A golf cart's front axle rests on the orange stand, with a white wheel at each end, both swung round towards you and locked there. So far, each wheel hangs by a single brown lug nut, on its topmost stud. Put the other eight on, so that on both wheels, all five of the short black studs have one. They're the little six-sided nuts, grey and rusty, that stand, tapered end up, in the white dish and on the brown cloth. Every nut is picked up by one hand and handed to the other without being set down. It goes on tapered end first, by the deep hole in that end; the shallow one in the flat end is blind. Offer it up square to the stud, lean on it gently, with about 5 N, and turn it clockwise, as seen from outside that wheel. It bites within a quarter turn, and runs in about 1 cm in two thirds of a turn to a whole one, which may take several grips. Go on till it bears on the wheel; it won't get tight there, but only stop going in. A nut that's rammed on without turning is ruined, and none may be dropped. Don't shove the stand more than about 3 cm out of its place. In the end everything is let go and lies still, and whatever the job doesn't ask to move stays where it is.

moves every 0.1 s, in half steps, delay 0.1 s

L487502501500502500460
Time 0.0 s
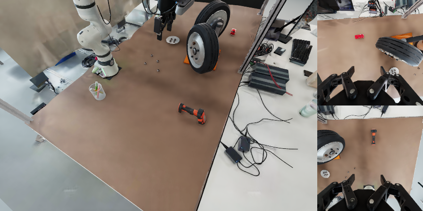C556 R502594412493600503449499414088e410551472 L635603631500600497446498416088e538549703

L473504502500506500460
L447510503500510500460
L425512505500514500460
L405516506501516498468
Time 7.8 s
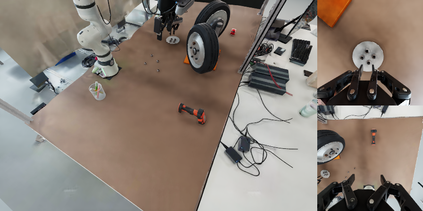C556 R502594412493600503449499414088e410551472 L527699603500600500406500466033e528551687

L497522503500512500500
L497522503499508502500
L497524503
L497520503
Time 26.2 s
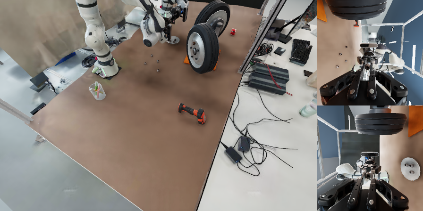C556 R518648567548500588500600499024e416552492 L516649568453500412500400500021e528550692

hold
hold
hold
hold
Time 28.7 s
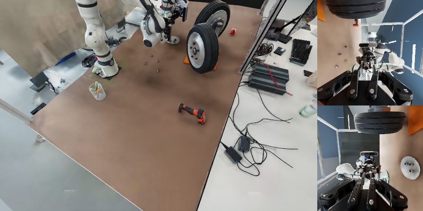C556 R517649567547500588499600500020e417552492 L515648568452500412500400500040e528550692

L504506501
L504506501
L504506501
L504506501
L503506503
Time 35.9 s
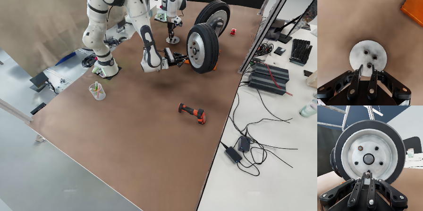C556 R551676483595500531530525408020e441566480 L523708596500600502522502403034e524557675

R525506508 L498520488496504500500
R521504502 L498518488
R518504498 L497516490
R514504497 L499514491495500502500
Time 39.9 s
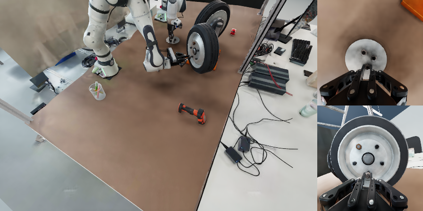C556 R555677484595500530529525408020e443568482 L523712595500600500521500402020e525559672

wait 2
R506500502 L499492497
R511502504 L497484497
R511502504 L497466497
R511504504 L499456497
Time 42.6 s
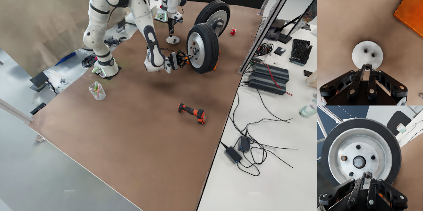C556 R557677485596500529516584449020e444569481 L523699595500600501521501402020e523553682

R504502501657498549490e490500438
R504502501657496549490
R504502501655496548490
R504500501655496548490
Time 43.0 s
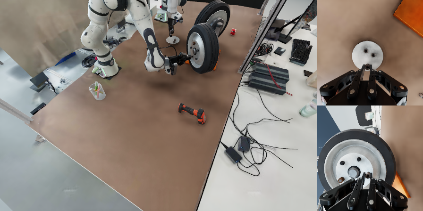C556 R557678485596500528493596526020e443569475 L523699595500600501521501402020e523553682

R504500501657496549490
R504500501657496549490
R504500501657496549490
R504498501659496550490
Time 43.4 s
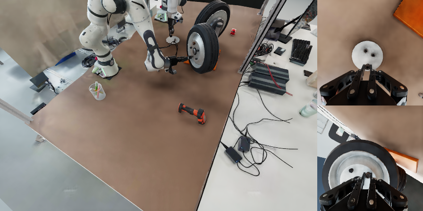C556 R557678485596500529475546585020e442569470 L523699595500600500521500402020e523553682

R506498502659498550490
R506498502661498551490e485510440
R506498502661498551490e484510438
R506498502661496549490
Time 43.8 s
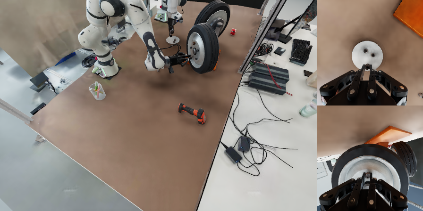C556 R558678486596500528473465590020e441570465 L523699595500600500521500402020e523553682

R507498503659498548490
R506498502659498548490
R508498501657498549490
R508498501657496549490
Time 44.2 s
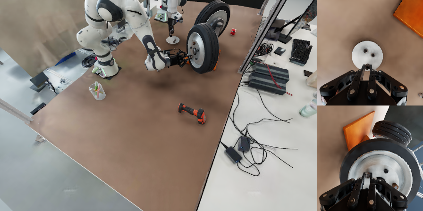C556 R558678486596500528490406534020e439571458 L523699595500600500521500402020e523553682

R508498501611496535490
R508498501565496519490
R508500501529498509490
R510500502513498505490
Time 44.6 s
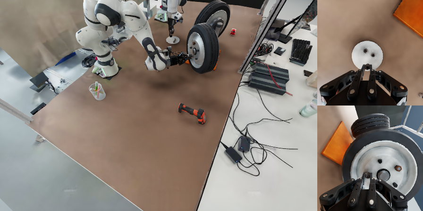C556 R558677486596500529506402480020e438573453 L523699595500600500521500402020e523553682

R500500500500500500490
R500500500500500500490
hold
hold
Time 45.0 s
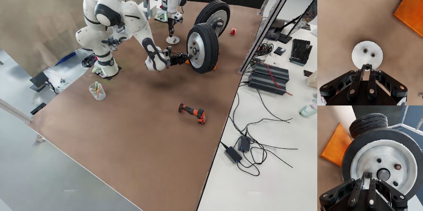C556 R558677486596500529507403477020e438573452 L523699595500600500521500402020e523553682

hold
Re500500500
Re500500500
hold
R500500500502500501490e500500500
R500500500507500503490e500500500
R500500500517500505490e500500500
R500500500527500508490e500500500
R502500501539500511490e500500500
R502500501546500514490e500500500
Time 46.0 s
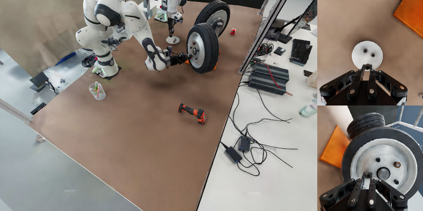C556 R558677486596500529509406468020e438573452 L523699595500600500521500402020e523553682

R503500499554498517490e500500500
R503500499559498519490e500500500
R503500499563498521490e500500500
R503500499565498521490e500500500
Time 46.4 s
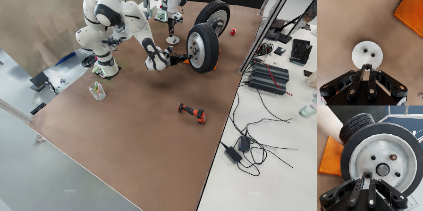C556 R558677486596500529516419444020e438573452 L523699595500600500521500402020e523553682

R504500500567498522490e500500500
R504500500567498522490e500500500
R504500500563498521490e502500501
R504500500559498519490e502500501
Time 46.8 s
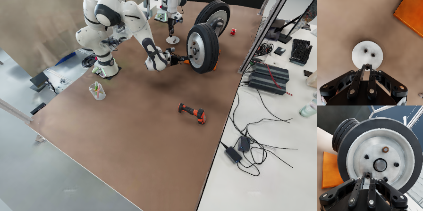C556 R558677486596500528523444420020e438573452 L523699595500600500521500402020e523553682

R504500500554496517490e502500501
R504500500545496516490e502502501
R504500500534496511490e502500501
R506500500522496509490e502500501
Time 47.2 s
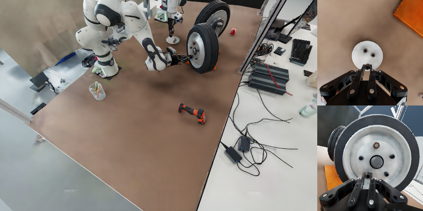C556 R559677486596500528527470409020e438573452 L523699595500600500521500402020e523553682

R506500502513496505490e502500501
R506500502506496502490
R506500502
R504500501
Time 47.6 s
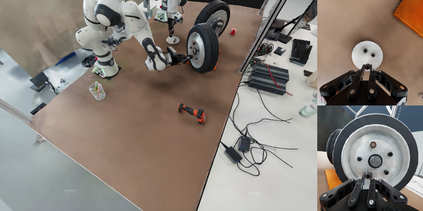C556 R559677486596500528528477407020e438573452 L523699595500600500521500402020e523553682

R504500501
R506500502
R506500502
R504500501
R504500501
R506500502499496502522
R506500502499496502522
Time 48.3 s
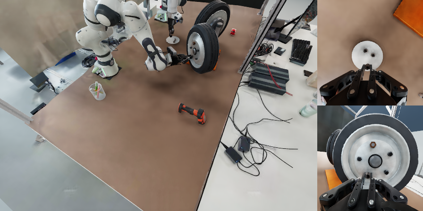C556 R559677486596500528528478406020e438573452 L523699595500600500521500402020e523553682

R504500501499496502522
R502498505498496499513
R497496507
R495496507
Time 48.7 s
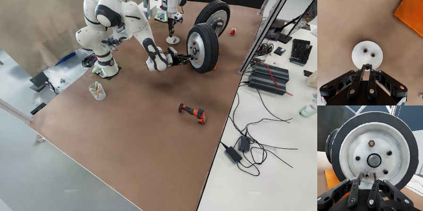C556 R560678485596500529528478407042e438573452 L523699595500600500521500402020e523553682

R496496505
R497496503
R496496500
R496496500
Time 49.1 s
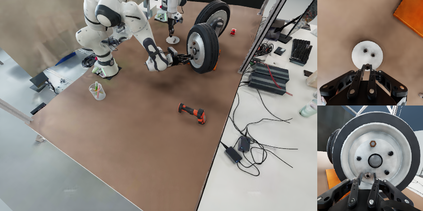C556 R560678486595500530529478407042e438574452 L523699595500600500521500402020e523553682

R496496500
R496496499
R483496495 L499492497493506506490
R469496492 L499484497487512512490
R458496488e470492473 L498470499479520520490
R448494484e461490463 L502460507473528524490
R456490485455502482500 L504444512469530524490
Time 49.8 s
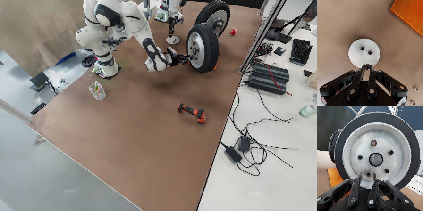C556 R557679486595501531530478407042e437573452 L522698592491599494517495402020e524553683

R468490487409502468500 L505430515465532523490
R481486499373502456500 L504422512461532521490
R487482506356500450500 L503418510460532521490
R491482507348500449500 L499420508460530521490
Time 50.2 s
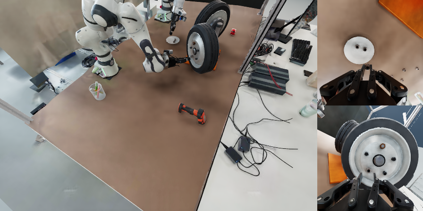C556 R554679483595502531525438425042e435572451 L522690590475594478506479402020e523550689

R492484503346502448500 L494420509459528522490
R494484500345504445500 L490420503458526524490
R493484497345504445500 L489420500456526524490
R491486494345504445500 L491420496453524522490
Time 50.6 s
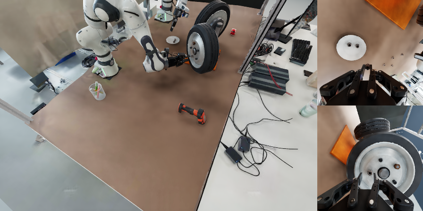C556 R554679485595502533504400492042e437570457 L523680588461584463500460408020e522548696

R491488494345506445500 L490420494451520519490
R491488494345506445500 L487420490448516518490
R491490494345506445500 L485420488447514515490
R490492494345506445500 L484422485445510513490
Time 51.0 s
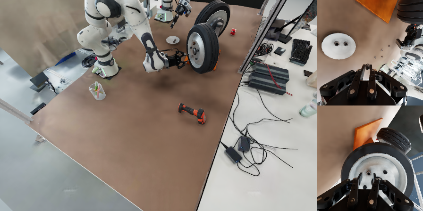C556 R554678485594502533479426564042e439569462 L523670584450569448498439421020e522547700

R490492494345506445500 L485422483444508510490
R490494494345506445500 L482424480443506508490
R490494494343506444500 L481426477441504507490
R489494496343506444500 L481428473442500505490
